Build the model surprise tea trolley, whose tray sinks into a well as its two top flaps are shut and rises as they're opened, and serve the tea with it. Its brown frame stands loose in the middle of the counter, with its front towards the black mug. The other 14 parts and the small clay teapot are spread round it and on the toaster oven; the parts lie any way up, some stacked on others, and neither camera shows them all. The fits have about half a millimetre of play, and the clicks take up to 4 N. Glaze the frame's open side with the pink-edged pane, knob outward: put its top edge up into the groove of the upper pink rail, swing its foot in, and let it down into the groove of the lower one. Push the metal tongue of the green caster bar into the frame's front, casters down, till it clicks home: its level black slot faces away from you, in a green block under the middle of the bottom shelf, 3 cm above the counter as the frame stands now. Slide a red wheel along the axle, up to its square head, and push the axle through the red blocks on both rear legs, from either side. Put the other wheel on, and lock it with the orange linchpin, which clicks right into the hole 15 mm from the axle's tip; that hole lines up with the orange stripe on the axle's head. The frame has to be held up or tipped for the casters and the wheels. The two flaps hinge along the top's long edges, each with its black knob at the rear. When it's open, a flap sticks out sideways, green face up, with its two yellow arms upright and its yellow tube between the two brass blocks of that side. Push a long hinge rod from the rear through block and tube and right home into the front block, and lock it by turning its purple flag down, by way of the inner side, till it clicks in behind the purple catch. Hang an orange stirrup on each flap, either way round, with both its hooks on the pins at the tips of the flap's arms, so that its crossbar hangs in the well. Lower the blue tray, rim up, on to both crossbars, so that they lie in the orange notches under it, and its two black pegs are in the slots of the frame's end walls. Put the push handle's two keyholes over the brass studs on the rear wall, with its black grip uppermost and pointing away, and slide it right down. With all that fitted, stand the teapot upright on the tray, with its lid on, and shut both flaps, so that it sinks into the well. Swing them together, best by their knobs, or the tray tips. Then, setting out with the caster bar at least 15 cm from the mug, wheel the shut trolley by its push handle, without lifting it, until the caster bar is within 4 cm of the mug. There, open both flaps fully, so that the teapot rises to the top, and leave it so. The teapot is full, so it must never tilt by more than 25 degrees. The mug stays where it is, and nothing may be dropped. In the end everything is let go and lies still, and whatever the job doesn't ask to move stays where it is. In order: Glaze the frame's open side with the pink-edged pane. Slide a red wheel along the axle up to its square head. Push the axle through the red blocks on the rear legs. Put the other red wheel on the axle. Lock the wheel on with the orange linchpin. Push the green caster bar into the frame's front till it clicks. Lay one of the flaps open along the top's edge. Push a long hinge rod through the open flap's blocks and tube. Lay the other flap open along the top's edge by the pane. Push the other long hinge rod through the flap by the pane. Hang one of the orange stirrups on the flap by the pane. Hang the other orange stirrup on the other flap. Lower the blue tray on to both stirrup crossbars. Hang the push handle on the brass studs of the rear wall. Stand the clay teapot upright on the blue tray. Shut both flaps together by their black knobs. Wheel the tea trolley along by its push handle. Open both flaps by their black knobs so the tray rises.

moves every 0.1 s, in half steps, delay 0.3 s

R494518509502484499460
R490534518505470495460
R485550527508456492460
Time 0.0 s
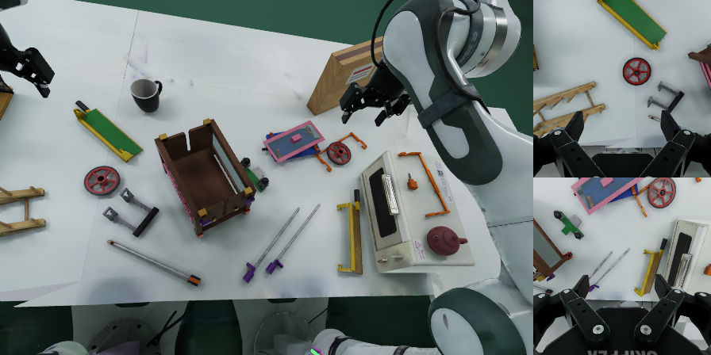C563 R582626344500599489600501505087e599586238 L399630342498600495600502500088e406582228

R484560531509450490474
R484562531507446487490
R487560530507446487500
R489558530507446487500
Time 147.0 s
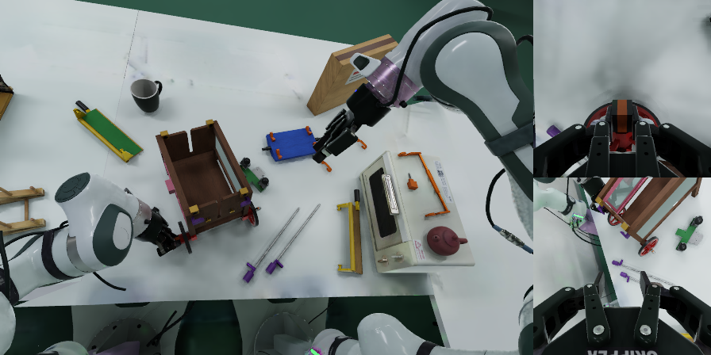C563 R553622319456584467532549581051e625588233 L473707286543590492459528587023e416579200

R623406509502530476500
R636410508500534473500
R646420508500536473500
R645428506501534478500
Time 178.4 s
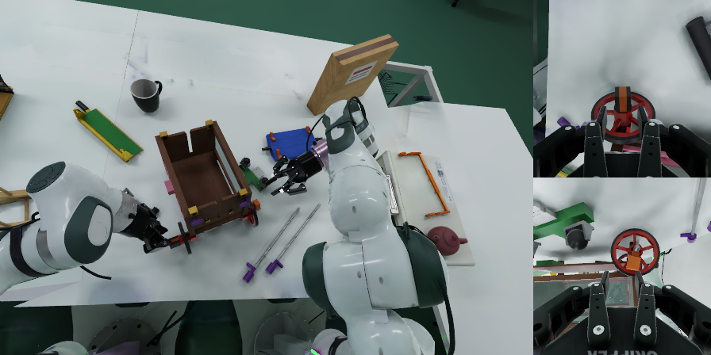C563 R539693328424549457543488410038e563608255 L468697286544590492461527588039e414580190

R502520570534482459500 L501496502
R502526570533482456500e448542496
R504534571533480456500e442552501
R505542573531478454500
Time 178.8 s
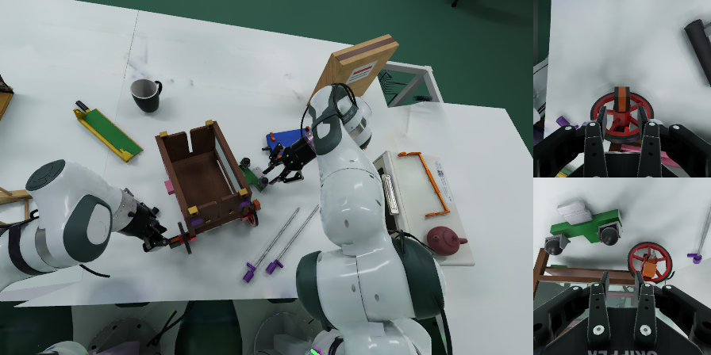C563 R537692337438570464548497412038e558608252 L468696287543590492459527587039e414580190

R507550567531476454500
R508552562529478457500
R510548552523480462500
R513538540517484473500
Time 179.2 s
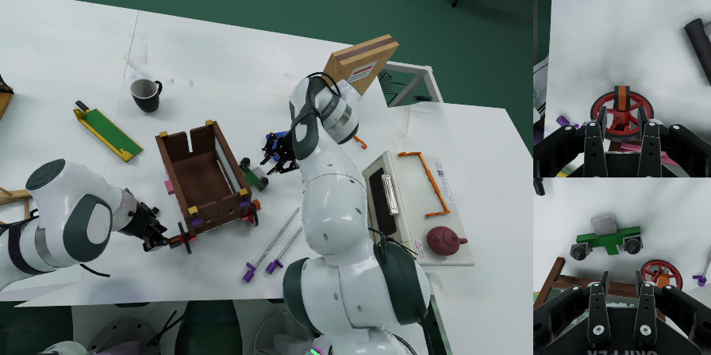C563 R536694345452582470553501415038e554610250 L468696287543590492459527587039e414580190

R517534533514486477500
R518532527513486478500
R517532525513486478500
R513532522513486478500
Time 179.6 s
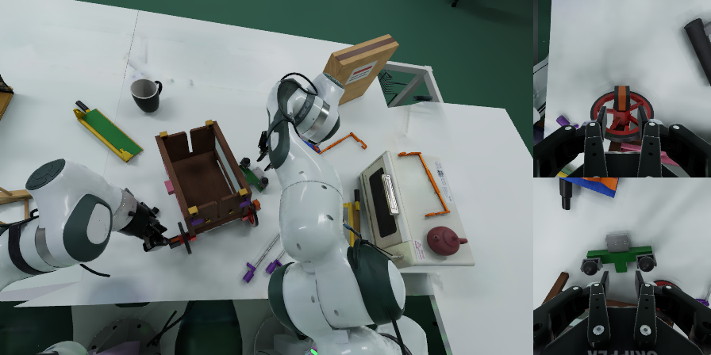C563 R535698350465591475559501420038e549615249 L468696287543590492459527587039e414580190

R511532521513488480500
R511532521513488480500
R512526517510490482500
R513520515508492485500
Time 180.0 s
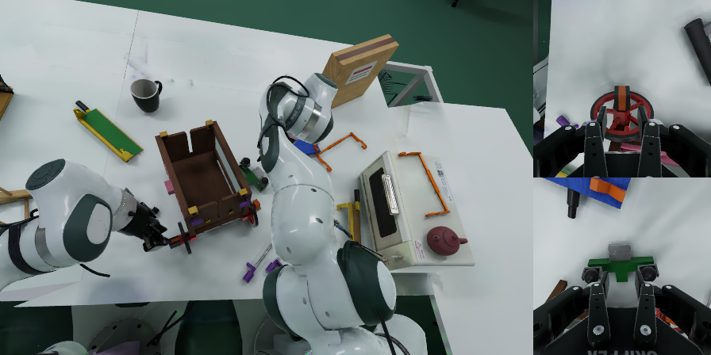C563 R535702352473594479563501422038e546617249 L468696287543590492459527587039e414580190

R513516513507492489500
R515512514504494491500
R516512512504494491500
R514512511504494491500
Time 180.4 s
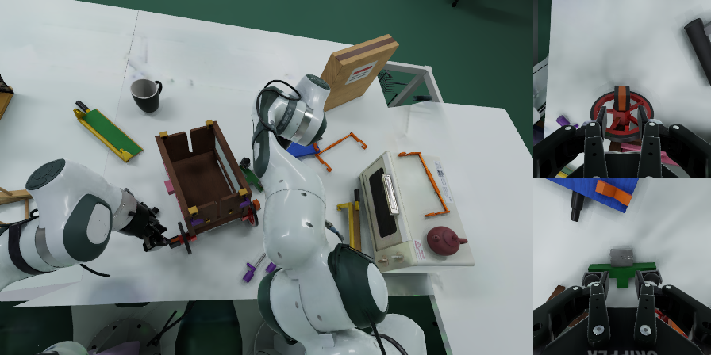C563 R535703352477595480565500424038e544619248 L468696287543590492459527587039e414580190

R510512511504496493500
R504510509503496495500
R503506505
hold
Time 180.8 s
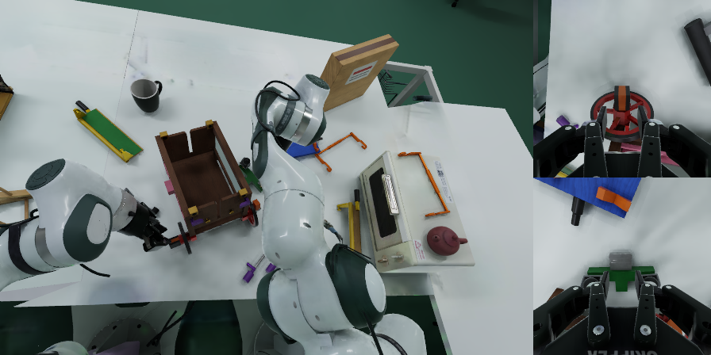C563 R537704353479596481566500425038e544620248 L468696287543590492459527587039e414580190

hold
R498496500
R498496500
R498496500
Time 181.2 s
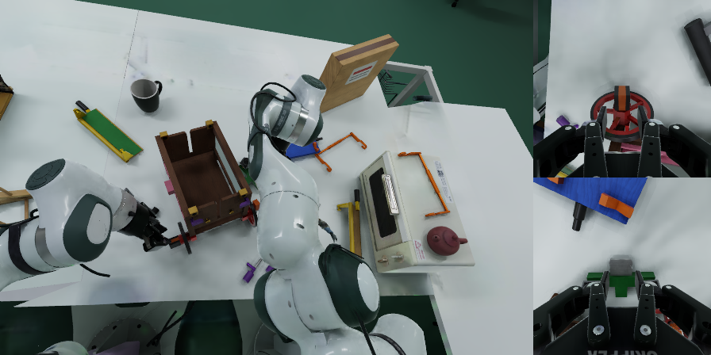C563 R537705354482597482567499426038e543621248 L468696287543590492459527587039e414580190

R497498497
R497498497
R497498497
R497498497
R497498497
R491520494500502502525
R488540491500502502525
R486554489500502502524
R486560489500502502512
R491548494
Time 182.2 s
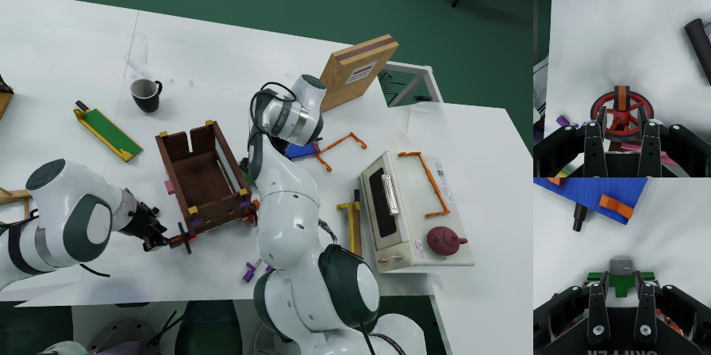C563 R537706354482597482567499426045e542622248 L468696287543590492459527587039e414580190

R493542496
R494538499
R492536498
R494536499
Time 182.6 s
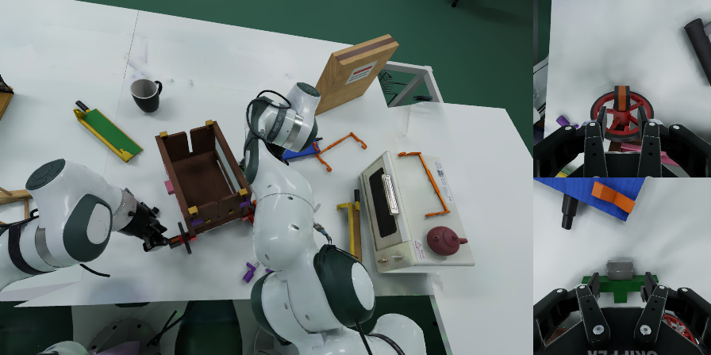C563 R536711352482596481567498426064e541623248 L468696287543590492459527587039e414580190

R494534499
R494534499
R494534499
R494528501
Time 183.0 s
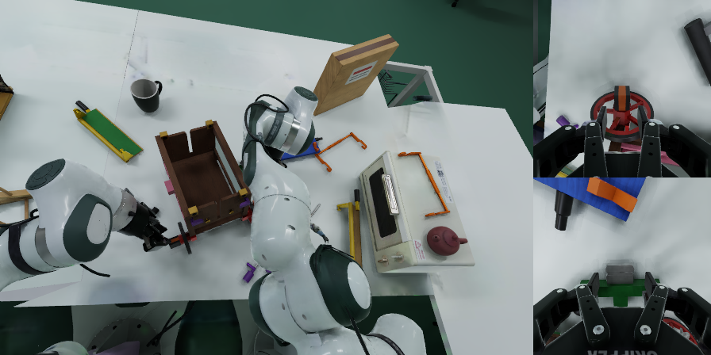C563 R535715352482596481567498426064e541624248 L468696287543590492459527587039e414580190

R496524501
R498518501
R498516501
R498514501
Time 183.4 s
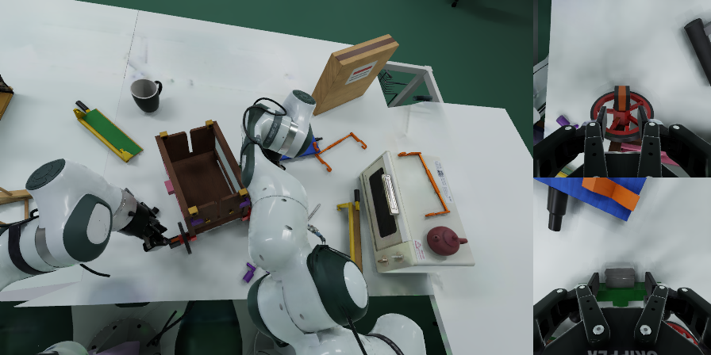C563 R535717351482596481567498426064e540625247 L468696287543590492459527587039e414580190

R498514501
R498514501
R500510502
R500506500
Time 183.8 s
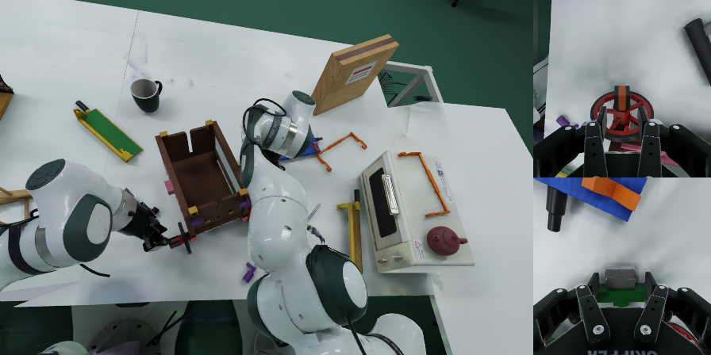C563 R534718351481596482567499425064e540625247 L468696287543590492459527587039e414580190

hold
hold
hold
R500498500500500500460
